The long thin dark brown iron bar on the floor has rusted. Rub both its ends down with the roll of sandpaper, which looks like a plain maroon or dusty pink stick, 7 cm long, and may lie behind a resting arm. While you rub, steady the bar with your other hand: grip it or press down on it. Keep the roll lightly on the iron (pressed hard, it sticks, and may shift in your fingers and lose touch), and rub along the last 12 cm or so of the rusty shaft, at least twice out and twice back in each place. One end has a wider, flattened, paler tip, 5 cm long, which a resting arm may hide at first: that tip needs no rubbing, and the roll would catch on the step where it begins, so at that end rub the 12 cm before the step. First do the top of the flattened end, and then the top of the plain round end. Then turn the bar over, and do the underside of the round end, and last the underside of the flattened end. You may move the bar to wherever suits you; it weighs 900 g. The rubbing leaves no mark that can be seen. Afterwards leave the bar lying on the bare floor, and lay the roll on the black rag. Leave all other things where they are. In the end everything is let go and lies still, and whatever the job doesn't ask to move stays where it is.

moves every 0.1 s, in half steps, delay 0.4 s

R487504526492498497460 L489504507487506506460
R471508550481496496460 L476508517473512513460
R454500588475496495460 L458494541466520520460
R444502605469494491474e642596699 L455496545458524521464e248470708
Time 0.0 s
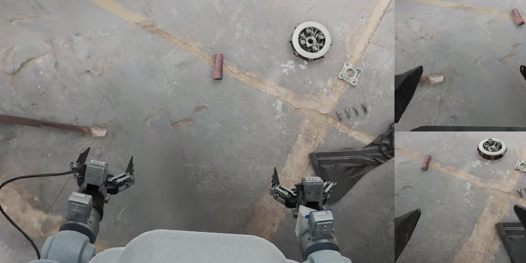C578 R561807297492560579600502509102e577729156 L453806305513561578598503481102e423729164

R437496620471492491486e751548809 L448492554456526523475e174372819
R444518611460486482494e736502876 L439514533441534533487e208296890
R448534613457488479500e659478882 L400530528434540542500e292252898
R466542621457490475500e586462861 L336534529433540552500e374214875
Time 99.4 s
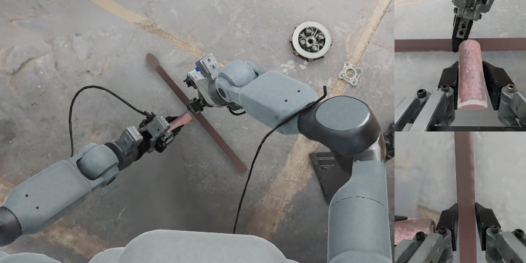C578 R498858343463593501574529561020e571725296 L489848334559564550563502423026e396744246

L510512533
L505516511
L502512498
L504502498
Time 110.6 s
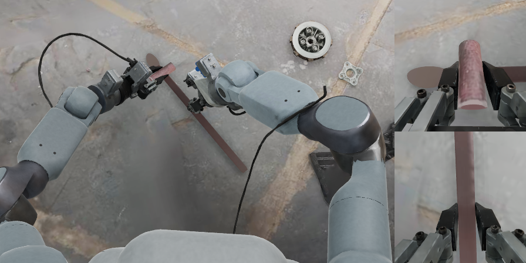C578 R498858343463593501574529561020e571725296 L479852369561561550562502422026e413748265

L479508506
L488508497
L497512488
L497512488
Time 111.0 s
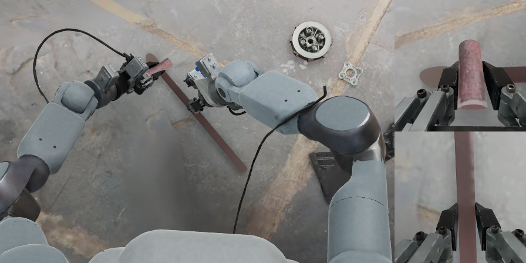C578 R498858343463593501574529561020e571725296 L477852372562561550562502421026e414748267

L502512482
L505512475
L511512471
L513516470
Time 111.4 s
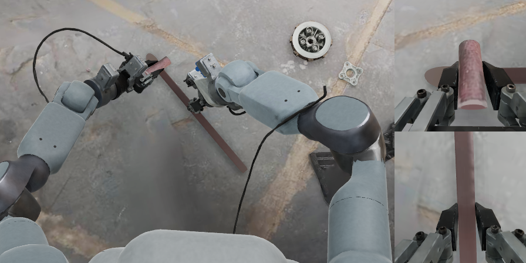C578 R498858343463593501574529561020e571725296 L476852373560561551563503423026e414748267

L512514468
L514514466
L516514466
L514516466
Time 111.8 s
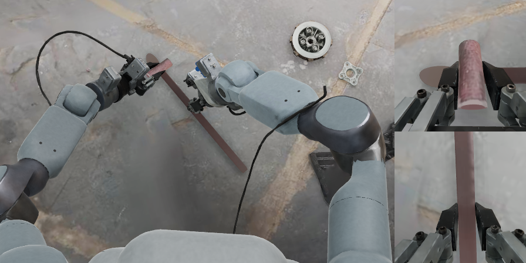C578 R498858343463593501574529561020e571725296 L477852371559561552564503423026e413748265

L514518466
L512520464
L514518462
L516516462
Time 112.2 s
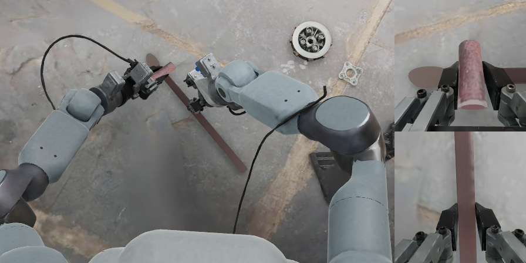C578 R498858343463593501574529561020e571725296 L480852369559561552564503423026e412749263

L516516462
L516516462
L514520462
L514522462
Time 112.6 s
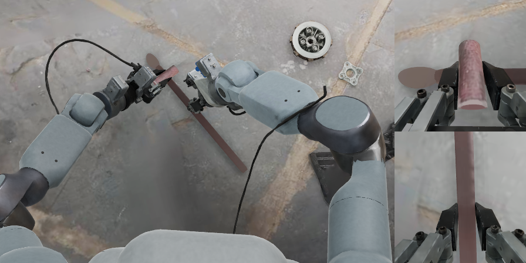C578 R498858343463593501574529561020e571725296 L482852366559561553564504423026e411749261

L516522460
L519522456496504500490
L519520454494504501490
L517518456494504501490
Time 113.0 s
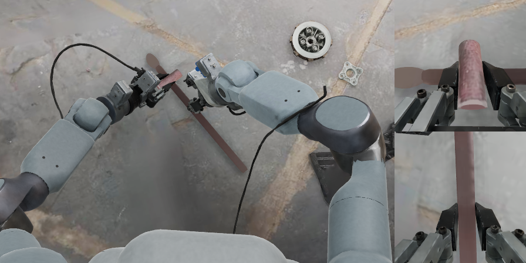C578 R498858343463593501574529561020e571725296 L484852364559561553564504424026e411750259

L517516456494504503490
L514516460
L514516460e501508476
L514516462e503510475
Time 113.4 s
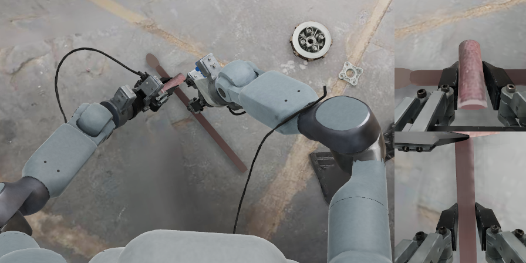C578 R498858343463593501574529561020e571725296 L487852361560560553564504423026e410750257

L516514464
L518514464
L518514462
L516518462
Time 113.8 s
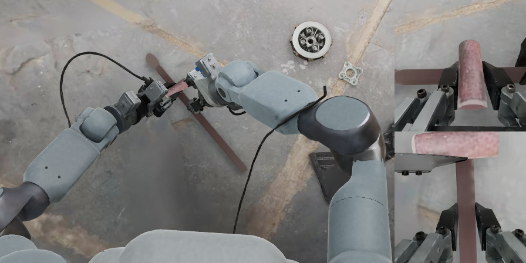C578 R498858343463593501574529561020e571725296 L490852357560561552563504423026e410751254

L514522464
L516518464
L509514471
L501514478
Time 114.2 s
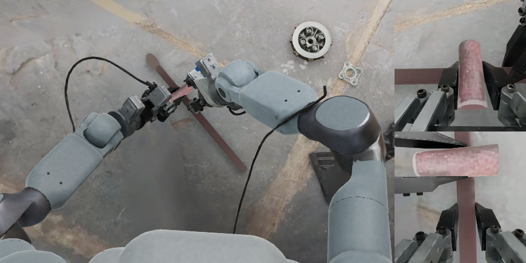C578 R498858343463593501574529561020e571725296 L492852354560561552564504423026e410752252

L491512489
L487512493
L482512500
L478512504
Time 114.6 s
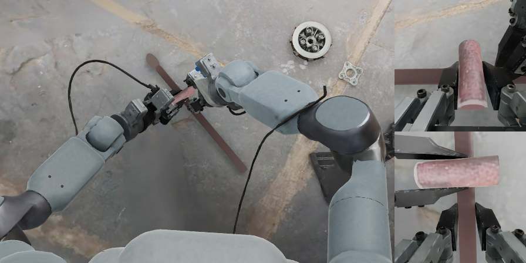C578 R498858343463593501574529561020e571725296 L494852352560561552564504423026e410752251

L473512511
L470512516
L466510520
L466510520
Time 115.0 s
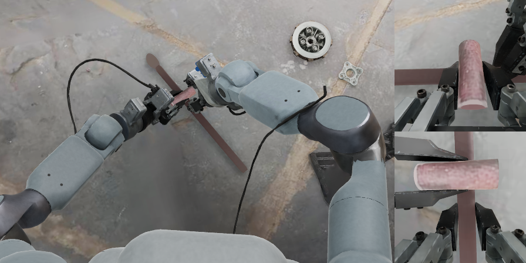C578 R498858343463593501574529561020e571725296 L494852352561561550562502422026e410752252

L464510520
L464514520
L466510520
L464508520498494504490
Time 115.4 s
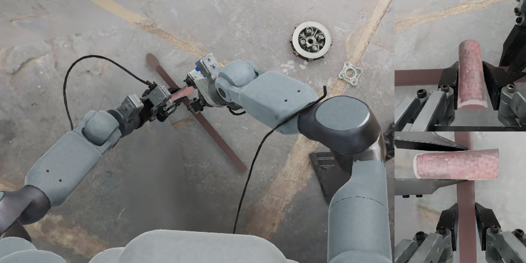C578 R498858343463593501574529561020e571724296 L492852354562561550561502421026e410751253

L462508522498494504490
L466512520
L466512520
L466510520
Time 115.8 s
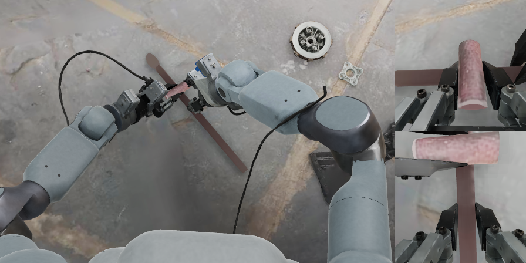C578 R498858343463593501574529561020e571724296 L490852357562561550561502421026e410751255

L464508522
L464506522
L468510518
L470510518
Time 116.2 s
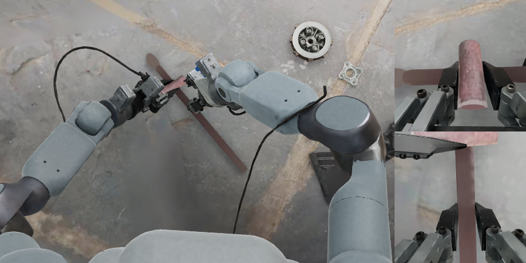C578 R498858343463593501574529561020e571724296 L487852360562561550562502421026e411750257

L470510520
L466506520
L466510518
L468510518
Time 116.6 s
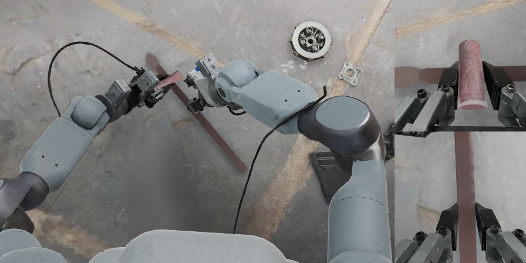C578 R498858343463593501574529561020e571724296 L484852363561561550562502422026e411750259

L468510520
L466508520
L466508520
L468508518
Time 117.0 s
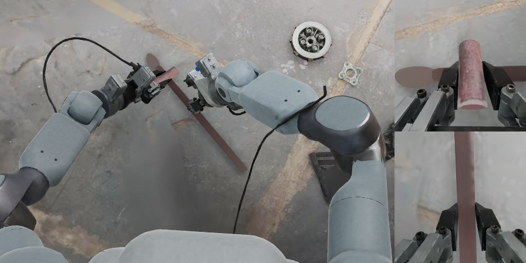C578 R498858343463593501574529561020e571724296 L482852366561561550562502421026e412749261

L468508518
L468506518
L470508520
L472506517
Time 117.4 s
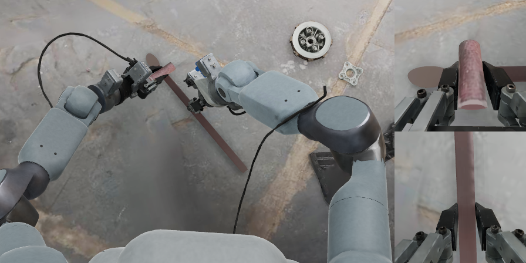C578 R498858343463593501574529561020e571724296 L479852369561561550562502422026e413749264

L483508506
L493510495
L503512488
L503510488
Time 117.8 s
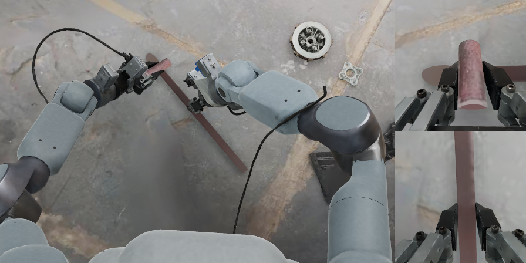C578 R498858343463593501574529561020e571724296 L476852372561561550562502422026e414748266

L506510481
L511510475
L513510472
L513508472
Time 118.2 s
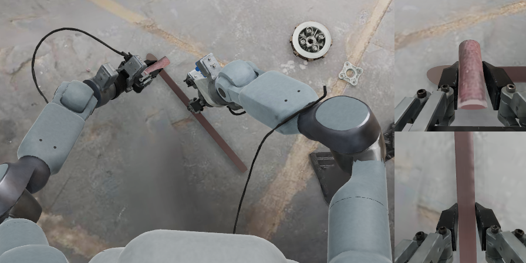C578 R498858343463593501574529561020e571724296 L476852373560561551563503423026e415748266

L511512473
L511512473
L511516471
L512518468
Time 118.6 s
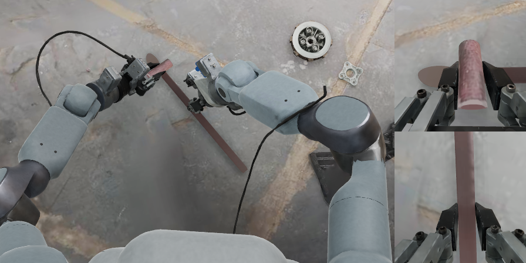C578 R498858343463593501574529561020e571724296 L478852371560562552564503423026e414749264

L512518466
L514518464
L516518462
L516518462
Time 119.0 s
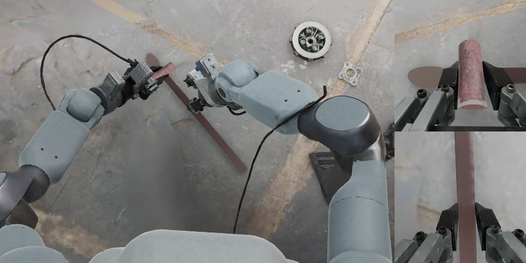C578 R498858343463593501574529561020e571724296 L480852369559561552564503423026e413749262

L516518462
L516520460e503512477
L516520460e503512477
L516524460
